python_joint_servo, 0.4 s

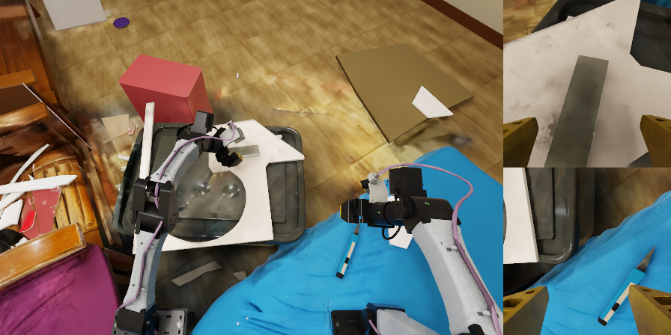R joints -5 77 61 -58 -18 1, 278 -281 166, 29 29 -91, -1 -95 -31, 66. L joints -14 151 130 -37 34 44, 574 77 50, 29 -64 -71, -92 -39 -2, 85. Camera 49 7 878, 47 1 -88, 0 -100 -1
right.servo_j([-0.086, 1.336, 1.059, -1.010, -0.320, 0.017])
right.gripper.move(0.066)
left.servo_j([-0.237, 2.642, 2.275, -0.654, 0.593, 0.770])
left.gripper.move(0.085)

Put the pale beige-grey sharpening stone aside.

left.servo_j([-0.238, 2.849, 2.512, -0.681, 0.592, 0.769])
left.gripper.move(0.087)
